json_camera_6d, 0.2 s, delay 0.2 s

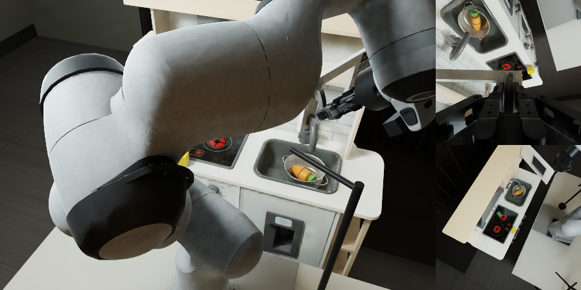R 219 -68 741, -42 24 88, -74 47 -48, 13. Camera 822, 0 -75 -66
{"arm": {"position": [0.219, -0.068, 0.741], "rotation": [0.527, 0.850, 0.018, -0.740, 0.469, -0.482], "gripper": 0.013}}

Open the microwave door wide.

{"arm": {"position": [0.307, -0.037, 0.708], "rotation": [0.729, 0.653, 0.203, -0.373, 0.629, -0.683], "gripper": 0.000}}
